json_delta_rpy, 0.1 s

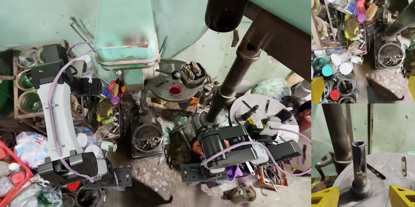R 175 -458 546, 97 -18 -18, -18 -98 -1, 56. L 281 268 691, 46 -1 -89, 1 -100 2, 94. Camera -138 14 1245, 52 -3 -85, -6 -100 0

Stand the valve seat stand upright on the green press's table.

{"right": {"position": {"x": 5.9, "y": -0.2, "z": -0.9}, "grip": 0.60}}
